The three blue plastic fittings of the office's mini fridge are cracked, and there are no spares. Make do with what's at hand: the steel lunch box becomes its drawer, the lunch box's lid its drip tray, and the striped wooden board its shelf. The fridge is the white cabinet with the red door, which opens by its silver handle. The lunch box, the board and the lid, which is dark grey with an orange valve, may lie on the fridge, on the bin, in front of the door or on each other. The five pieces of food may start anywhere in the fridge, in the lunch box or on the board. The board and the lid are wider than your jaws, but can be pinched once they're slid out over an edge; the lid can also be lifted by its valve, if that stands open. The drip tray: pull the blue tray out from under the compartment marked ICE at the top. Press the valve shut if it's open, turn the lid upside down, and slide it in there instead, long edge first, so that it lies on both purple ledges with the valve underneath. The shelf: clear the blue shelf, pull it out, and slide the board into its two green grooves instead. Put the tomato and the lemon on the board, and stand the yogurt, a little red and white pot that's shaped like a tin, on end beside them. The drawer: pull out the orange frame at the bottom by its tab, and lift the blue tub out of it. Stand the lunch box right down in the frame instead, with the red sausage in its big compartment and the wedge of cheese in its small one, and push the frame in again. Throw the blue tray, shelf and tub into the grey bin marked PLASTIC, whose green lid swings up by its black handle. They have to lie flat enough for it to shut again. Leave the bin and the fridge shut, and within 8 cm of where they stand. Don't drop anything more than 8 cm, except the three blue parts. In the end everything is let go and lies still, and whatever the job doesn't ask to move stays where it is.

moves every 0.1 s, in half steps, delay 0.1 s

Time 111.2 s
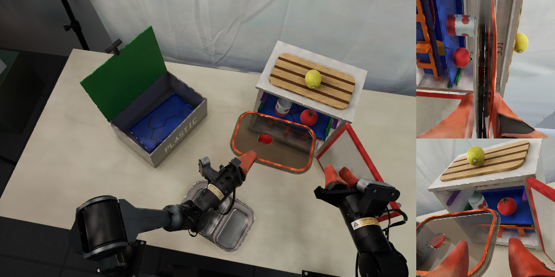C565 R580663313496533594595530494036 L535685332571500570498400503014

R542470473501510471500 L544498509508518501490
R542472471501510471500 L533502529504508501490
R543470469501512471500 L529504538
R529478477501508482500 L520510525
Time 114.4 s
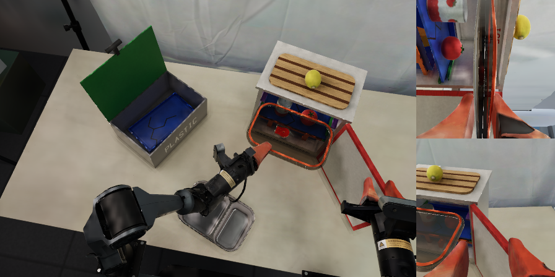C565 R593652302520530593598497480036 L543685340576498565498400499014

L511500520
L511502520
L511504518
L509506519
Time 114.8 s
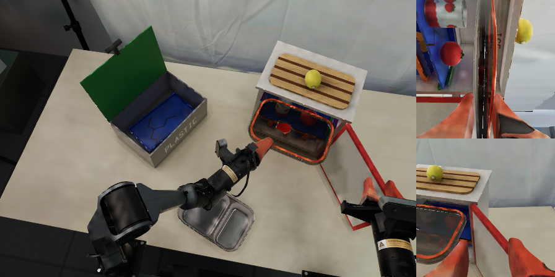C565 R593652302520530593598497480036 L545685343576498565499400499014

L509508519
L509504519
L509502517
L509502515
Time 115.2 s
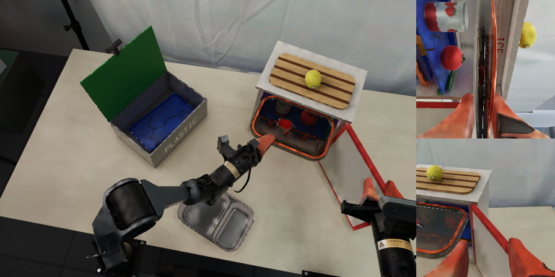C565 R593652302520530593598497480036 L546686346576498565498400498014

L508502513
L509502515
L506502513
L504502510
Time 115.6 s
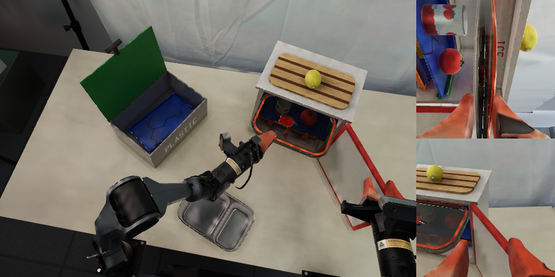C565 R593652302520530593598497480036 L547686348576497565498400498014

L503502504
hold
hold
hold
L515502528
